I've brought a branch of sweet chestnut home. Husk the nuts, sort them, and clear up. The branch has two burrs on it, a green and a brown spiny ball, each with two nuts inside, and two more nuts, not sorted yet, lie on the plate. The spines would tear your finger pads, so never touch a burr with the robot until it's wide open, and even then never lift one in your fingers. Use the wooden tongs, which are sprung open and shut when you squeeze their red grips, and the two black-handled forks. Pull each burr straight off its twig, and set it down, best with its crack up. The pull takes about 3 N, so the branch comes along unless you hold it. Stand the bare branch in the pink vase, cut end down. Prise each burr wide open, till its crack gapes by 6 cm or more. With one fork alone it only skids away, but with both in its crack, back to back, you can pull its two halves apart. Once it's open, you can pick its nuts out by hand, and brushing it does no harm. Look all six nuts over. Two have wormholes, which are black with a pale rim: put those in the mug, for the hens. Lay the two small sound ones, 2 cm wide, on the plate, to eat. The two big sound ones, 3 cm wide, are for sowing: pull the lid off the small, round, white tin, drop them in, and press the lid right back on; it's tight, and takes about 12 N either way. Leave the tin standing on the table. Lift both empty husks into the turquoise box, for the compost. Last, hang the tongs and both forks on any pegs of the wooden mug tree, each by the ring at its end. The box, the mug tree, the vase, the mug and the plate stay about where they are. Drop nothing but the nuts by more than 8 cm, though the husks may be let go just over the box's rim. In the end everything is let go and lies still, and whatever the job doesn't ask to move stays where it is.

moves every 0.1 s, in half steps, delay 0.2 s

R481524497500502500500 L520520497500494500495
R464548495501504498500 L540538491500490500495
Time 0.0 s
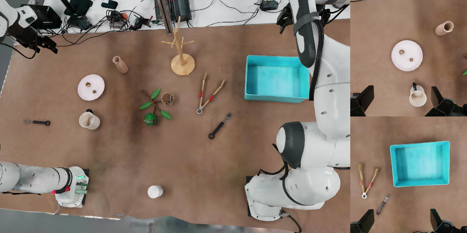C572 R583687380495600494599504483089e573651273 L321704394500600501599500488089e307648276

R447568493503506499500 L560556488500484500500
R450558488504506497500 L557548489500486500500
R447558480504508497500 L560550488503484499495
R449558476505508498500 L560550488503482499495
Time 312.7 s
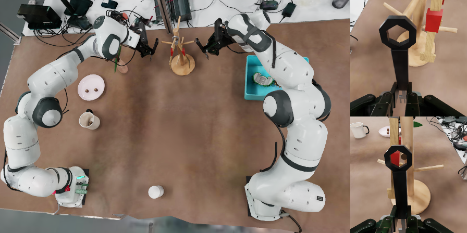C572 R500767423422563502504501600017e575685311 L428768426546588509521499402018e333690320

R498506513504504497490 L512504504
R496506512504504497490 L507502504
R496506512504504497490 L507502504
R496506512504504497490 L505502503
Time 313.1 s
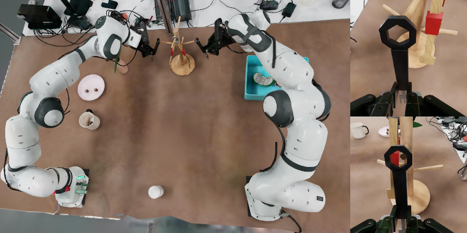C572 R500767424422563502504501600017e575685311 L430769426546588509522499402018e334692320

R498506513504504497490 L504502502
R498504513504504497490 L504502502
R497504510
R497504510
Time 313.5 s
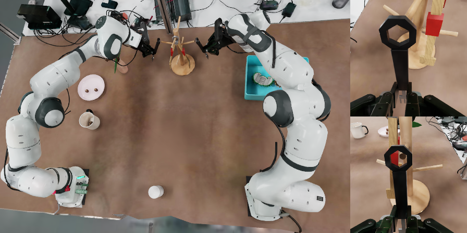C572 R500768424422563503504501600017e575685311 L430769426546588509522499402018e334692320

R497504510
R497504510
R497504510
R495504509
R497504505
R498504504
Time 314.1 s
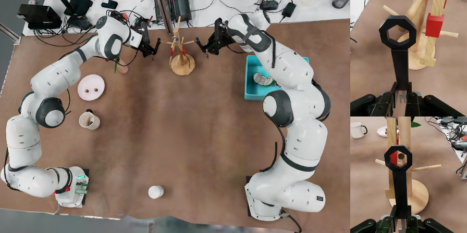C572 R500768425422563504505500600017e574685311 L431769426546588509522499403018e335692320

hold
hold
hold
hold
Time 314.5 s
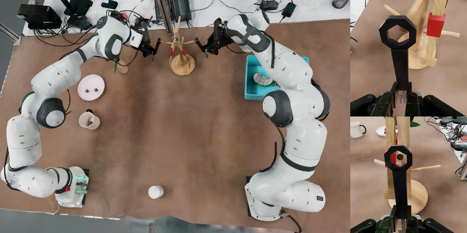C572 R500768425423563504505500600017e574685311 L430769426545589510523499403018e335693320

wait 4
R494504499 L508502497
R485508499 L517506497
R475510501 L526510498
R470512501 L531512500
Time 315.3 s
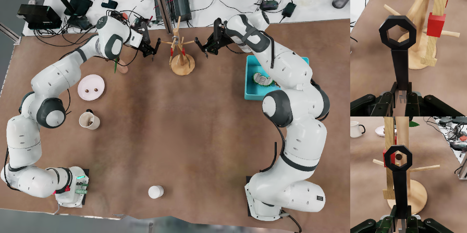C572 R499768425423563505506499600017e574685311 L431769426545589510523499403018e335693320

R470512502 L532514503
R471512503 L529514504
R478510504 L524512506
R481508506 L520510508
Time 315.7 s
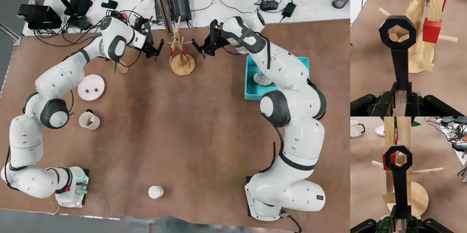C572 R494770425423564505505499600017e572686312 L436771425546589509522499403018e338696320

R484506505 L518508509
R484506505 L516508508
R484506505 L517508506
R487506504 L515506506
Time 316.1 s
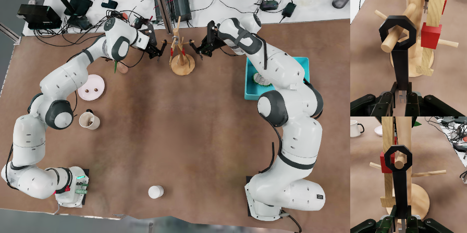C572 R491771425423563505505499600017e570688312 L439772425546589509522499403018e340699321

R491504504 L511504505
R498502504 L504502506
L501500507
R503498504 L497500505
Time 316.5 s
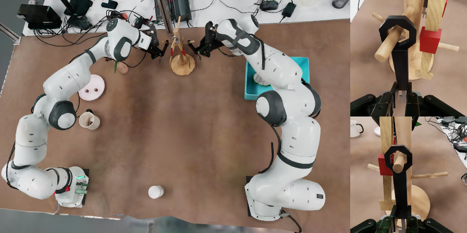C572 R489772425423563505505499600017e569688313 L441773425546589509522499403018e342701321

L497500505
L498500504
L498500504
L498500504
L498500504
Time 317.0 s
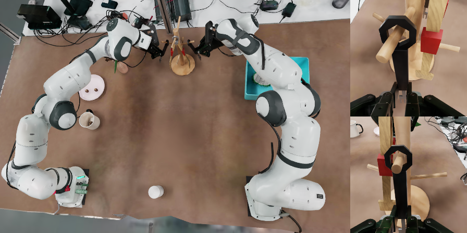C572 R489772426423563505505499600017e569689313 L441773425546588509523499403018e342702321

L498500504
hold
hold
hold
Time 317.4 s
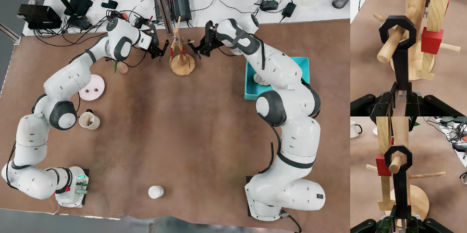C572 R489772426423564505506499600017e569689313 L441773425545589510523499403018e342702321

hold
hold
hold
hold
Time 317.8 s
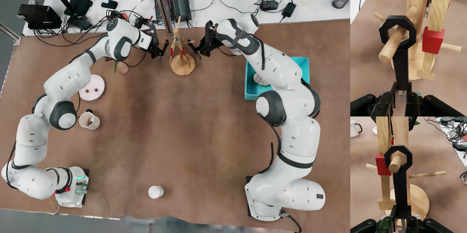C572 R489772426423564505506500600017e569689313 L441773425545589510523499403018e342702321

hold
R501500498500500500522 L500500500500502500523
R501500498500500500522 L500500500500502500523
R501500498500500500522 L502500501501502498523
R501500498500500500513 L502500501501502498514
hold
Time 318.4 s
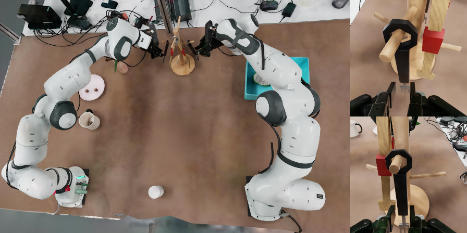C572 R489772426423564505506499600032e569689313 L440773426545589510523499403032e342702321

hold
hold
hold
hold
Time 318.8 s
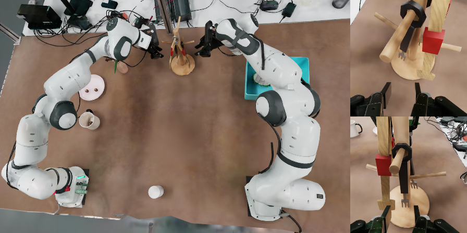C572 R489772426423564505506499600040e569689313 L440773426545589510523499403041e342702321

hold
hold
hold
R521484498 L490476497
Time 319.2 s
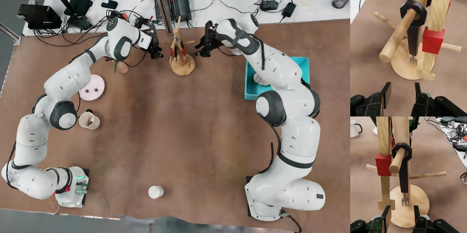C572 R489772426423564505506499600040e569689313 L440773426545589510523499403041e342702321

R540468496 L478454495
R558452492 L466432492
R568440486 L456418484
R572434478498498499507 L450414474497500501506
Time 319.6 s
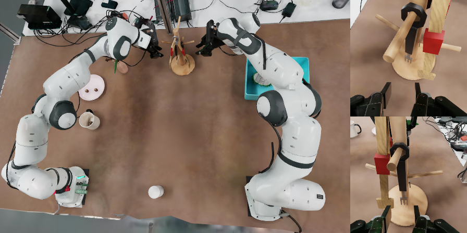C572 R492771427423563506507499600040e571688313 L440771427546588510522500402041e341701321

R570434473499496497507 L446416465496500503506
R567438469499496497525 L445420458494502504525
R565442466499496497521 L444424456492502503521
R565444466499496497538 L444424456492502503539
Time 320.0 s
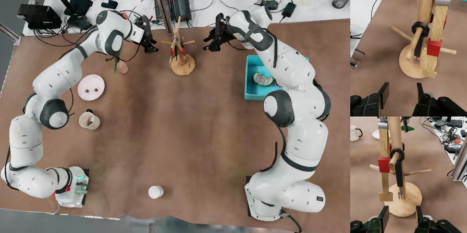C572 R502762429422563507508499600049e575684310 L435758428547587513523502403049e337693320

R565444466499496497528 L444426456492502503529
R545460469499496497518 L456450459492502503520
R524476470499496497509 L470472462492502503511
R507492472499494497500 L482492464493502501500
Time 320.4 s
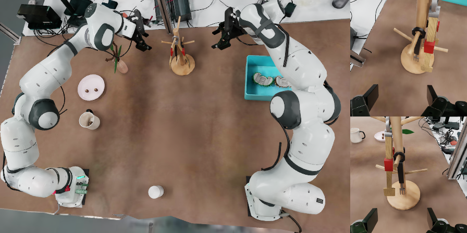C572 R512753428422563507508499600084e579680307 L429747427546588513523502403083e333686317

R499500472499494497500 L490504468493500501500
R498500474 L490504470494500499500
R500500478 L489500474
R501498480 L490496477
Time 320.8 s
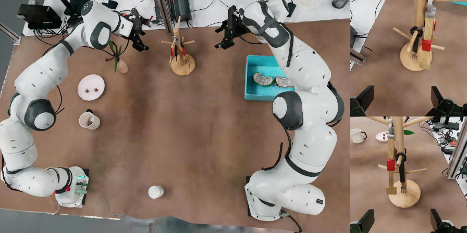C572 R514752427422563507508499600088e580679306 L427745425545588512522502403089e332683316

R501498480 L489494478
R501496480 L489494478
R501496480 L490494479
R501496480 L490494479
R501496480 L491494478
R503498481 L491494478
R503498486 L490494479
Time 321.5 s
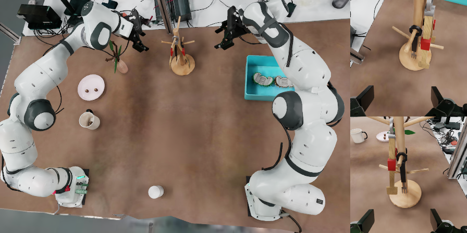C572 R514752426422563506508500600088e580679306 L427745425545588511522501403089e332683316

R505500489 L490494479
R505500494 L490496479
R506502496 L490496479
R506502496 L490494479
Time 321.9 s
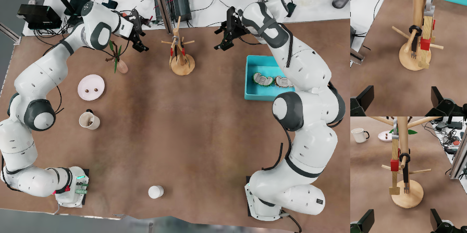C572 R513751425423563505507500600088e580677305 L427745425545588511522501403089e332683316

R506502496 L490494479
R506502496 L490494479
R505502498 L490494479
R505500498 L490494479
R505500498 L490494479
R505500498 L491498482
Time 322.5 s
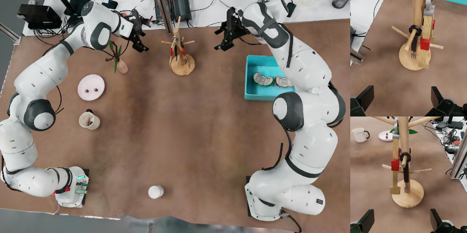C572 R514751424423563505506500600088e580677305 L427745425545588511522501403089e332682316

R504500500 L492506485
L497514487
L501518489
L502520492
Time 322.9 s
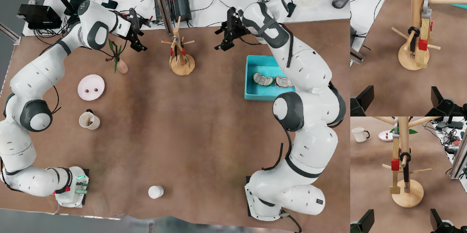C572 R514751424423563505506500600088e580677305 L426742423546588511523500403089e330680315

L503516495
L502510496
L501508498
L501506498
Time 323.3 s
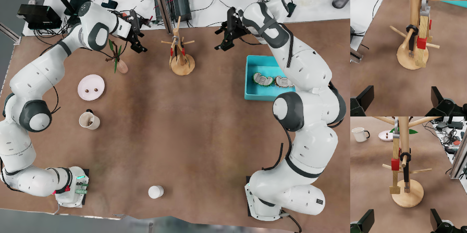C572 R514751424423563505506499600088e580677305 L426744422546588510523500403089e330679314

L501506498
L501506498
L501504498
hold
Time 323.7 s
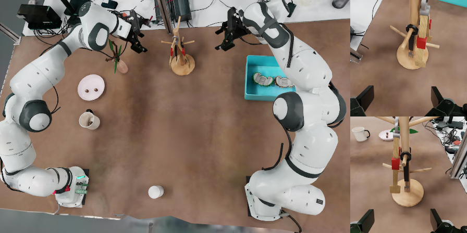C572 R515751424423564505506499600088e580677305 L426744422546588510523500403089e330679314

hold
hold
hold
hold
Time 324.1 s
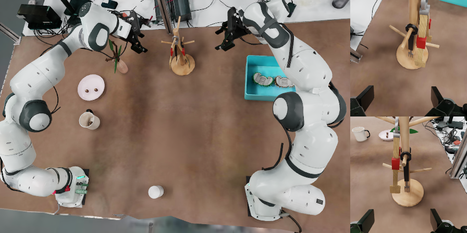C572 R515751424423564505506499600088e580677305 L426744422546588510523499403089e330679314

hold
hold
hold
hold
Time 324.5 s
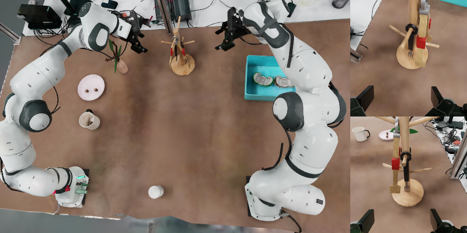C572 R515751424423564505506499600088e580677305 L426744422546588510523499403089e330679314

hold
hold
hold
hold
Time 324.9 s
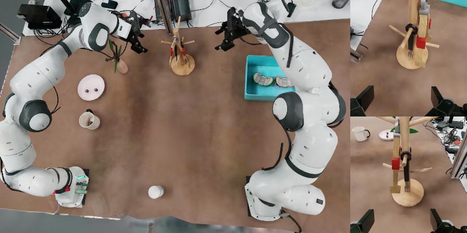C572 R514751424423564505506499600088e580677305 L426744422546588510523499403089e330679314

done
